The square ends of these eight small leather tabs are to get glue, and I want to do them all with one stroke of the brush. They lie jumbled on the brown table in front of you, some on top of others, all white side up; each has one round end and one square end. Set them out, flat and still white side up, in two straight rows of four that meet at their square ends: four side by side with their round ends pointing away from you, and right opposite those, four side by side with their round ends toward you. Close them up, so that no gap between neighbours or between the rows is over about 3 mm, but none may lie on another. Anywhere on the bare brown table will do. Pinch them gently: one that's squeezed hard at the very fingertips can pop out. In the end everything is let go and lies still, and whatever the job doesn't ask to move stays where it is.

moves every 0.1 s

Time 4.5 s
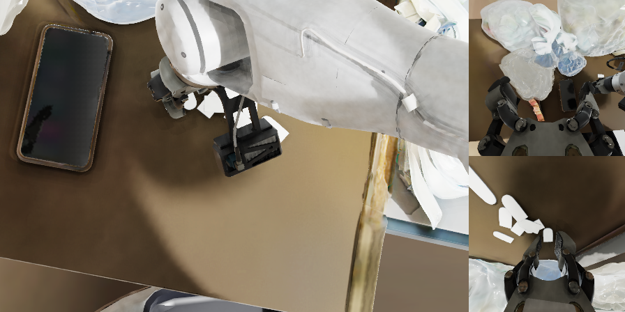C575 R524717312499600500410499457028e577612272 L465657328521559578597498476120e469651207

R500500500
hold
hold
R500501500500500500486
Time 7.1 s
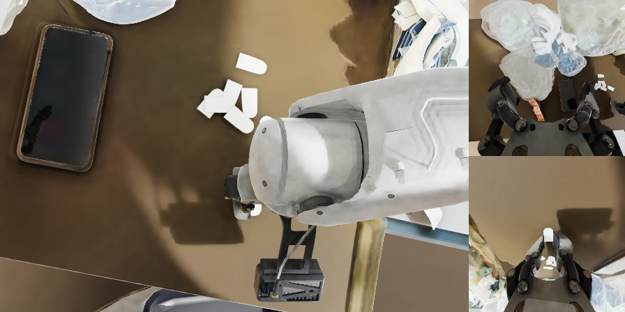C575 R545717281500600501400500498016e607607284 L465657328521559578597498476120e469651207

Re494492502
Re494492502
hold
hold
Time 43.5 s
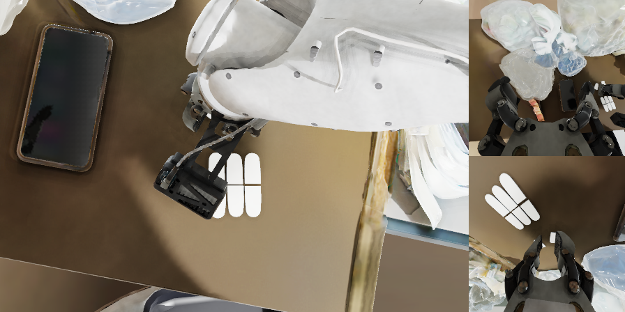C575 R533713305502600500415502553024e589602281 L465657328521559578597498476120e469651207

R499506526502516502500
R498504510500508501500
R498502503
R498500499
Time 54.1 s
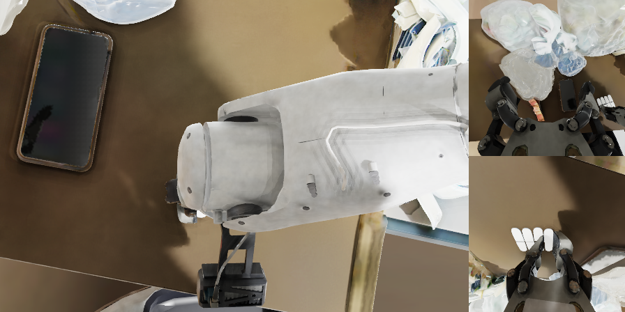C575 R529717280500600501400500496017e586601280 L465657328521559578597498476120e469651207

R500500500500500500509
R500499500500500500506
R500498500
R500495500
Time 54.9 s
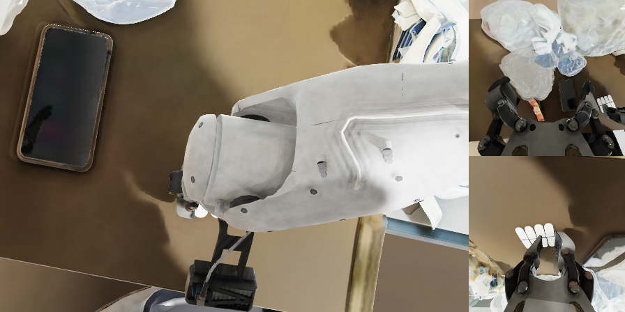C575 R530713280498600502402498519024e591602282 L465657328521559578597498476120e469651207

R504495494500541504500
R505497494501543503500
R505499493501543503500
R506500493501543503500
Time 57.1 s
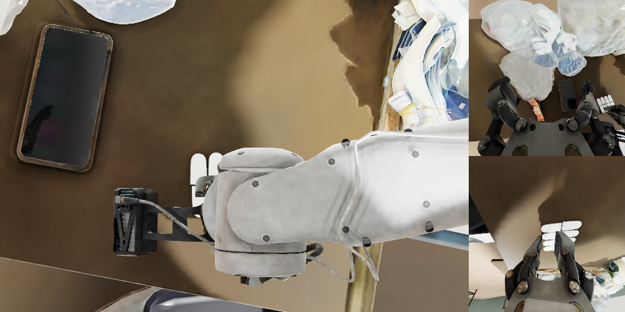C575 R535717277500599514498486599024e604621278 L465657328521559578597498476120e469651207

hold
hold
hold
R500500502
R500500503
R500500502
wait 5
R500499499
R500497498
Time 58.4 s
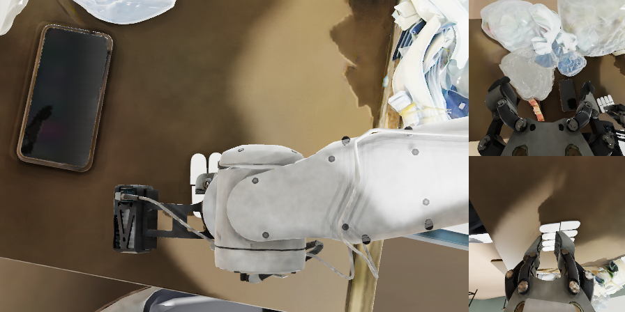C575 R535717278500599514498486599024e604621278 L465657328521559578597498476120e469651207

R500492499
R500488499
R501481501498496500500
R502476501497491500500
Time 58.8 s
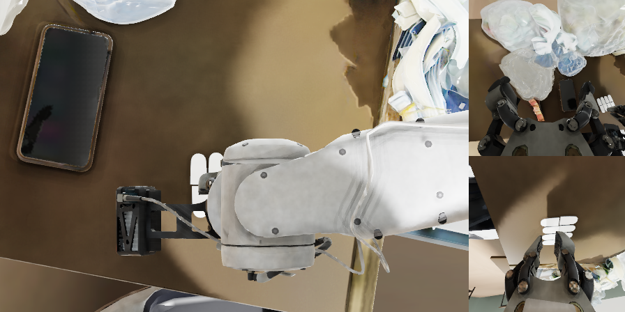C575 R535711278500599512494488599024e606617280 L465657328521559578597498476120e469651207

R508467512496487500511
R515461518494484499511e520465514
R525463534495484499514e526462513
R531466542496483499509
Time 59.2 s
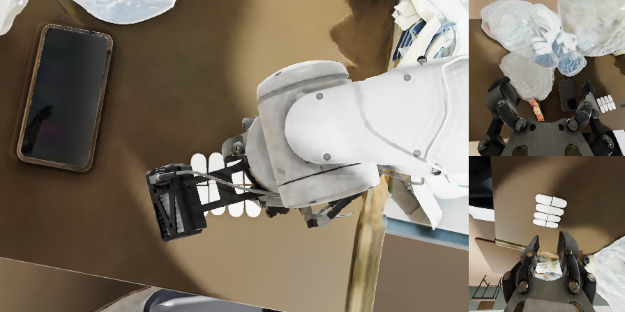C575 R543698287500600503469497595039e613606284 L465657328521559578597498476120e469651207

R529477537497489499507
R520485528498494500500
R510494513499497500500
R502497505
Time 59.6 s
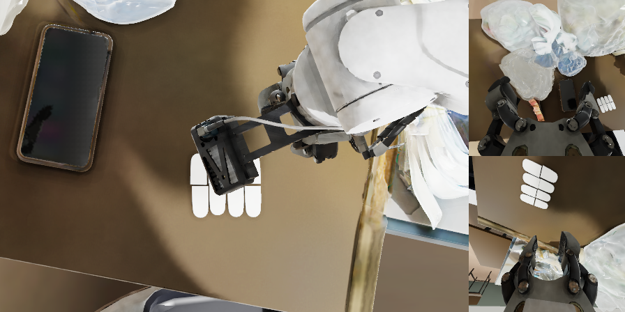C575 R550693297501600501461500592043e620600286 L465657328521559578597498476120e469651207

R499499499
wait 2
R499499498
R499499499
hold
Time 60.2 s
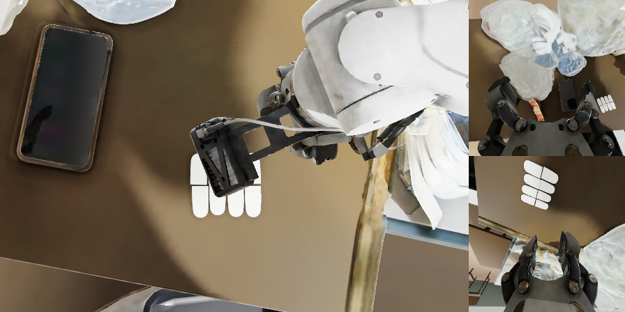C575 R550692296501600500461500592043e620600286 L465657328521559578597498476120e469651207

hold
hold
hold
hold
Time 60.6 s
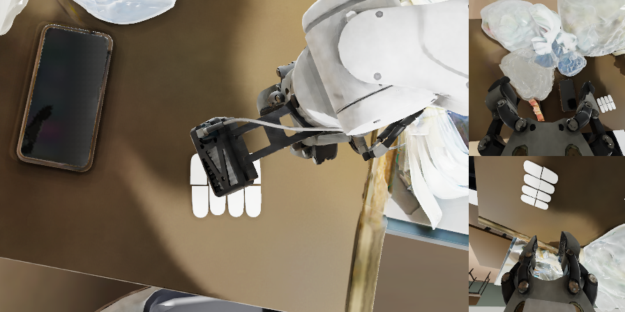C575 R550692296501600501461500592043e620600286 L465657328521559578597498476120e469651207

hold
hold
hold
hold
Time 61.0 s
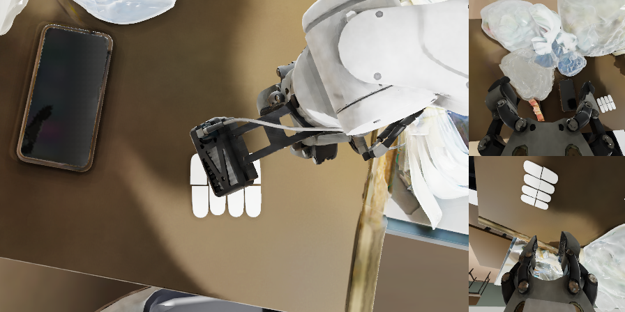C575 R550692296501600501461500592043e620600286 L465657328521559578597498476120e469651207

hold
hold
hold
hold
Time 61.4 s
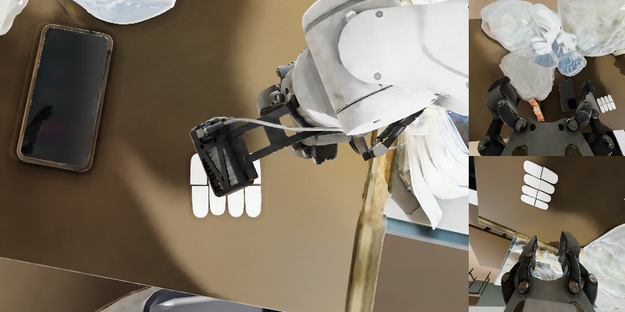C575 R550692296501600501461500592043e620600286 L465657328521559578597498476120e469651207

done
